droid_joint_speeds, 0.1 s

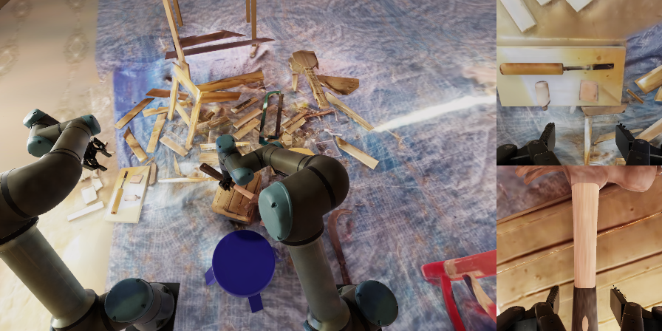R joints 120 -50 91 -131 -91 -25, 516 97 83, 0 0 -100, -82 57 0, 58. L joints 115 -58 83 -104 -113 117, 556 646 208, 1 -42 -91, 100 2 0, 68. Camera -97 -15 1152, 56 3 -83, 1 -100 -3

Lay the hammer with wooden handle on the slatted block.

[-0.03, -0.26, -0.05, 0.32, 0.00, -0.02, 0.33, 0.00, 0.00, 0.00, 0.00, 0.00, 0.00, 0.22]
